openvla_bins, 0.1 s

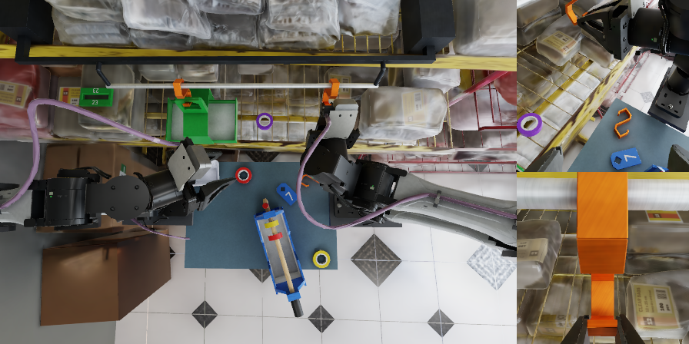R 156 -144 583, 0 -92 40, 100 -1 -3, 13. L -69 -7 486, 84 -31 45, 47 83 -30, 55. Camera 775, -2 -13 -99

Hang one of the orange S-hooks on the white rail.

127 128 128 128 128 128 0 128 128 128 128 128 128 160
